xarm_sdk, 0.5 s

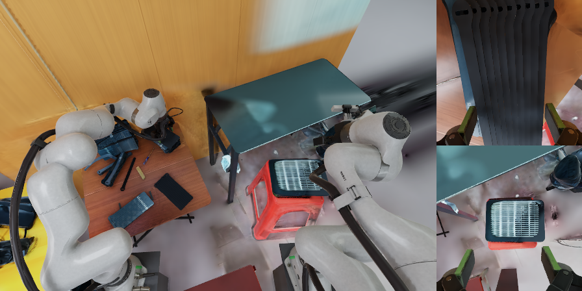R 347 -446 389, 47 2 -88, -1 -100 -2, 91. L 670 250 59, 5 1 -100, 76 -64 3, 91. Camera -152 -7 1140, 57 -3 -82, -6 -100 -1
right.set_servo_cartesian([346.5, -446.5, 389.1, -178.6, -27.8, -1.0])
right.set_gripper_position(850)
left.set_servo_cartesian([670.0, 249.6, 59.1, 178.4, -2.2, 49.9])
left.set_gripper_position(850)

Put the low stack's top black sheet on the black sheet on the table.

left.set_servo_cartesian([670.6, 249.1, 58.6, 178.6, -2.0, 50.0])
